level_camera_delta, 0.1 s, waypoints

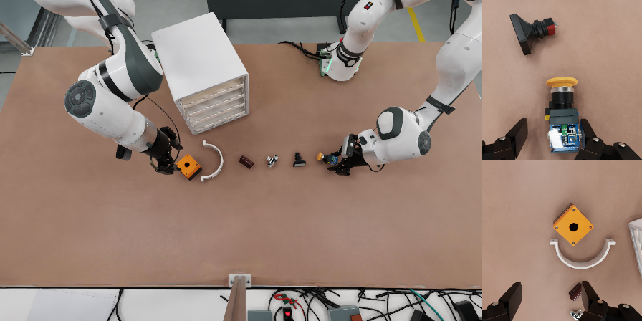R -218 671 248, 23 97 1, -2 0 100, 72. L 384 911 317, -43 89 15, 33 0 95, 64. Camera 933, -2 94 34, 100 2 0

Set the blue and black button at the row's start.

R501499498499500500501 L501498502500500500500
